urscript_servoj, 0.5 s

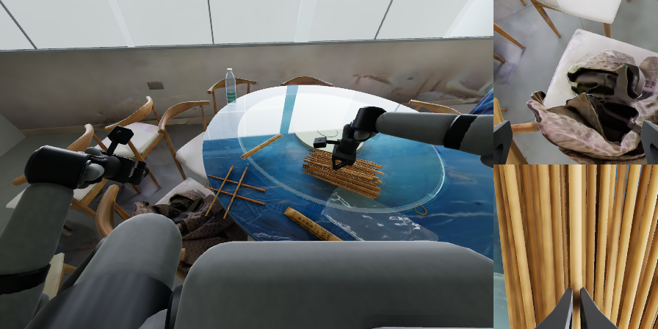R joints -60 54 -66 -93 10 50 -57, 504 -290 77, 0 0 -100, 90 -43 0, 5. L joints 31 53 62 -146 35 77 -35, 419 420 164, 65 4 -76, -18 -96 -21, 89. Torso joints 589. Base. Camera 61 60 549, 70 0 -72, 0 -100 0
servoj([-1.0408, 0.9379, -1.1565, -1.6168, 0.1720, 0.8801, -1.0004]) # right
rq_move(241) # right
servoj([0.5388, 0.9327, 1.0799, -2.5478, 0.6089, 1.3515, -0.6138]) # left
rq_move(3) # left
set_torso([0.589])
set_base([0.000, 0.000, 0.0000])

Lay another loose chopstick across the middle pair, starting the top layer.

servoj([-1.0535, 0.9411, -1.1616, -1.6259, 0.1763, 0.8900, -1.0109]) # right
rq_move(255) # right
set_base([0.000, 0.000, 0.0003])
